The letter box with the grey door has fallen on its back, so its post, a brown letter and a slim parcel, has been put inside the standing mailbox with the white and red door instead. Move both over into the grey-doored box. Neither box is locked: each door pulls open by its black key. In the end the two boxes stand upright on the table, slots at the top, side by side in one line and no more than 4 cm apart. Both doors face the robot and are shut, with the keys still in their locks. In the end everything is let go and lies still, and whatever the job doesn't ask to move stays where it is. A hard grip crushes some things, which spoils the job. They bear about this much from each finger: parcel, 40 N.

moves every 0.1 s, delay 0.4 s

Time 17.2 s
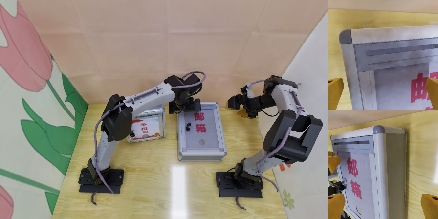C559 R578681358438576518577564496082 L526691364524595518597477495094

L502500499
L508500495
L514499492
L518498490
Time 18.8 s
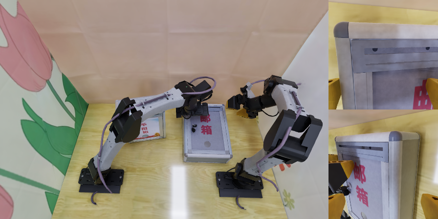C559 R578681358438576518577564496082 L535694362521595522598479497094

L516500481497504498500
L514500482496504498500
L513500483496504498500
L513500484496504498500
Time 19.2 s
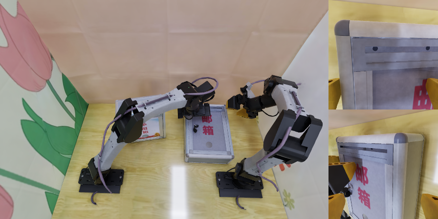C559 R578681358438576518577564496082 L536694361520595522598480498094

L513500484496504498500
L513500484496504498500
L511500485497503498500
L508500488497503498500
L505500492497502499500
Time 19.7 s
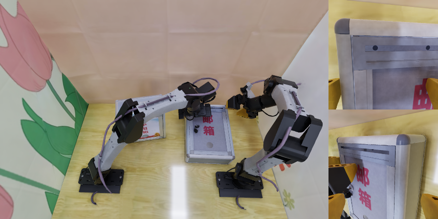C559 R578681358438576518577564496082 L537694360520595522598480498094

L503500495
L503499496
L502500497
L501499498
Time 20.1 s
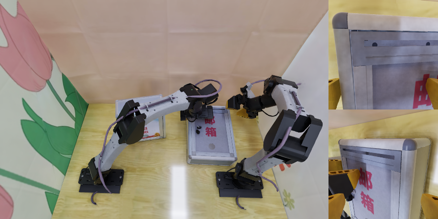C559 R578681358438576518577564496082 L540694357522595520598479496094

L501499499
hold
hold
hold
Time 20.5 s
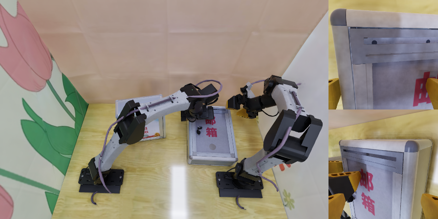C559 R578681358438576518577563496082 L540694356522596518597478496094

R499504500 L498499501500504499500
R499507501500502500500 L496499501499508498500
R498510500 L492499501498512497500
R497510500499503500500 L488499501498514496500
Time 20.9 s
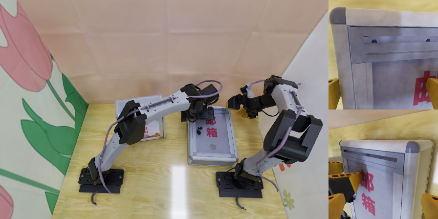C559 R578681358438576518577563496082 L541694356522596518597478495094

R496509500 L484498503498515496500
R496509499 L482497503498515497500
R496508499499502500500 L482496504498515497500
R496509499 L481496506499515498500
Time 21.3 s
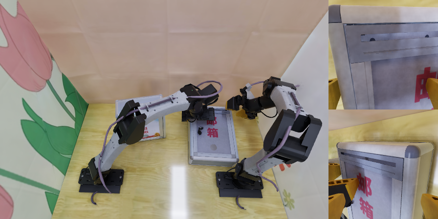C559 R578684358439576520577563495082 L542694355526595515596475489094

R496509499 L482495509500514498500
R495509499 L483495510501514497500
R494509499500500501500 L484494511501513497500
R494509499 L484494511501513497500
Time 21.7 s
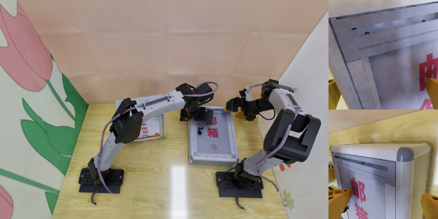C559 R578688359439577521577563493082 L541695353533594505592469475094

R494506499 L485494512502509498500
R493505499 L486495512502508498500
R492506500 L487496513502508498500
R492506499 L487497513502507499500
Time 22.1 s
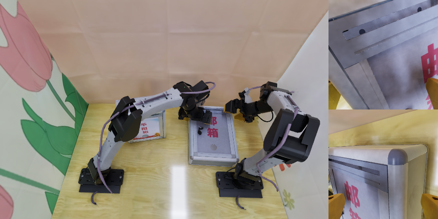C559 R578692359440577522577563492082 L540696352537593496586464463094

R490506499 L488497514502506499500
R490506499 L489498515502506498500
R490505499 L490497517502504498500
R492503499 L491496517503502499500
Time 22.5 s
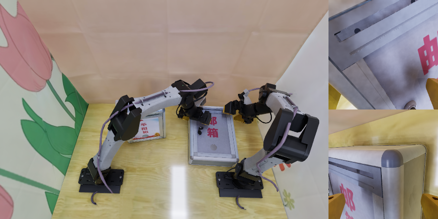C559 R578694359440577523577563491082 L539695352539592490580461454094

R493500499 L492495517503500499500
R493499499 L492494517504499499500
R493499499 L491494517504498500500
R493499499 L491495517504497500500
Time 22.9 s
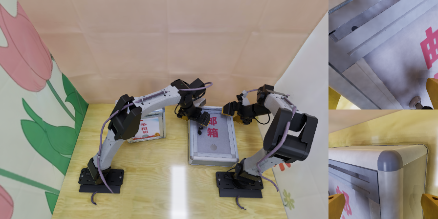C559 R577696359440577523577563491082 L538696351539591485576459449094

R495499500 L492495515503497500500
R497499500 L495495510503498500500
R498499500 L498495506503499500500
L500495503
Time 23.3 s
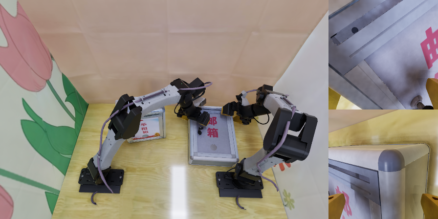C559 R577696359440577522577563491082 L538696352540590484574458448094

L500495501
L500495501
L500495500
L501495500
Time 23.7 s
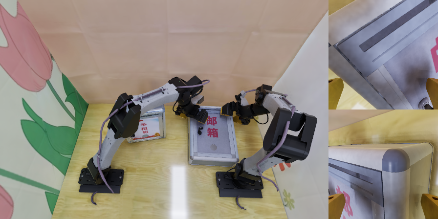C559 R576696358439577521577563492082 L536696355540591486576459449094

L501495499
L501495500
L501495500
L501495500
L501496499
L500497499
L500499499
hold
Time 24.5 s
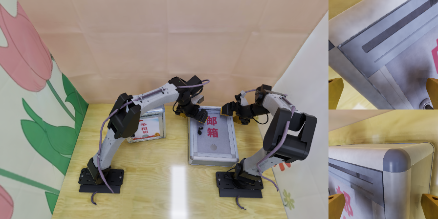C559 R576696358439577521577563492082 L536696356539591487576460449094

L500503499
L500503499
L500503499
L500503499
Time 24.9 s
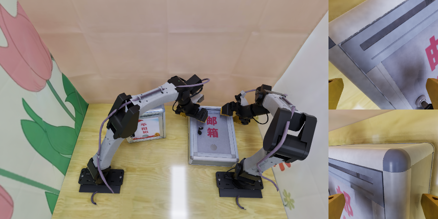C559 R576696358439577521577563492082 L536694356540591488576460448094

R500499499500501500500 L503503499
R500499497 L506502498499501501500
R500499497 L507502498
R500499497 L506503499
R499499497 L504510498498501502500
R498499498 L504513496497501503500
R496499498 L506513496497501503500
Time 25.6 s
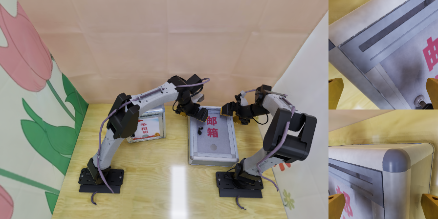C559 R575696358439576522577563492082 L536694356541591489575460448094

R493499498 L508515496497501504500
R492498498 L509517494497501503500
R491497498499500501500 L511517493497501502500
R487495497499499505500 L514514489496503500500
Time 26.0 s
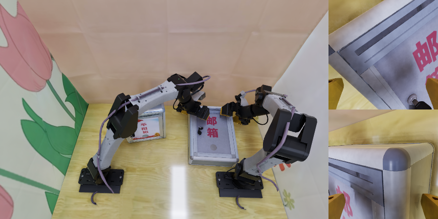C559 R575696358439576522577563492082 L538691357543590490574459448094

R483492497500498508500 L518511486496505497500
R479490496500497511500 L523507482495507495500
R475487495500497514500 L527504477494509493500
R472484495501496517500 L530501474494511491500
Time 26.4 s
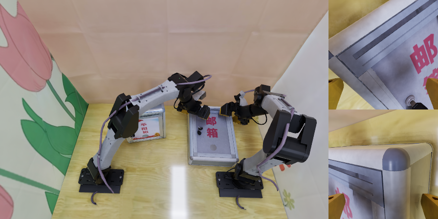C559 R575696358441577523578562491082 L538690357542590491575460448094

R468482494501495519500 L533499471494512489500
R468476495503495520500 L534493470496512489500
R467471495505494521500 L534488468497512488500
R467462494508493521500 L534480467501512487500
R467454493511492522500 L534473464504512486500
R468445492516491523500 L532465460507512487500
R469438494520490523500 L531458455509513487500
R470433493523489523500 L531455452511513487500
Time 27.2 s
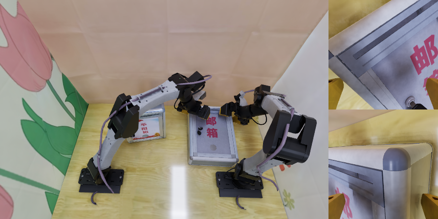C559 R575696358441578522578562492082 L538690358542591492576461448094

R470432494524489522500 L531456453511512488500
R471429495525489522500 L530455454512512489500
R472426495525489521500 L530453454513512489500
R473424496527488520500 L530453454513512489500
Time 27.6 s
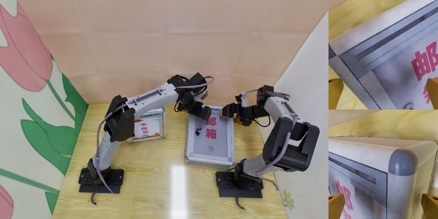C559 R574690353440576523578563498082 L538685356541591504576468443094

R474422498529488520500 L530452457514512489500
R474423498530488519500 L530455457514512489500
R473425497531487519500 L530457457514512490500
R473429496531487518500 L530463456514513491500
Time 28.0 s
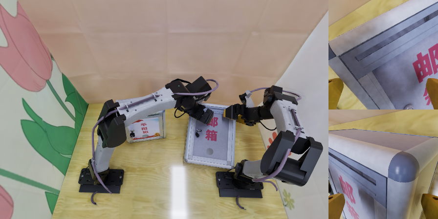C559 R574680348437572528577563508082 L538676351540590520576480438095

R473432496531487518500 L530467457514513491500
R473435495532488518500 L529472457514513492500
R472435494532488518500 L529475457514514492500
R471436492532488517500 L528479458514514493500
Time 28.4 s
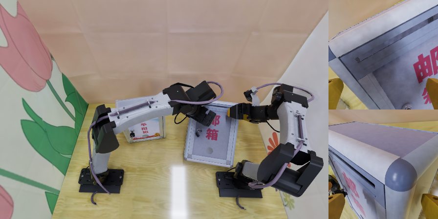C559 R573669345435568534576561522082 L537666348538584538577493436095

R471437492533488517500 L527482460514514494500
R471439491533488516500 L527485461514514496500
R470440491533488516500 L526488462513514497500
R470443490532487516500 L525492464513515498500
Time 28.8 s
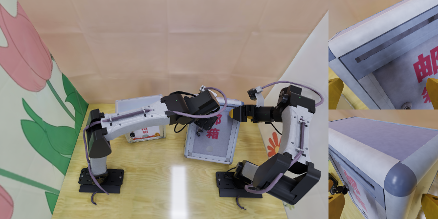C559 R573662343434563541575556535082 L537659344538575554578505438095

R470445488532487515500 L524495464514515498500
R469448488532487515500 L524499465514515499500
R469450487533488514500 L524502464514516501500
R468454487533487514500 L524505466513517502500
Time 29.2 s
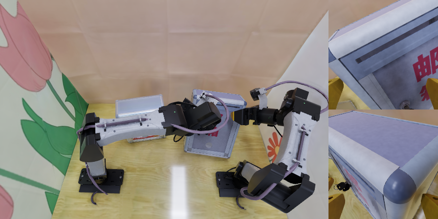C559 R573656341435558549576546546082 L536655342538562568579517441095

R468455487533487514500 L525506466513518503500
R469457488532486514500 L527508466512519503500
R469457488531486514500 L528510465511520505500
R470458489531486513500 L529513464509522506500
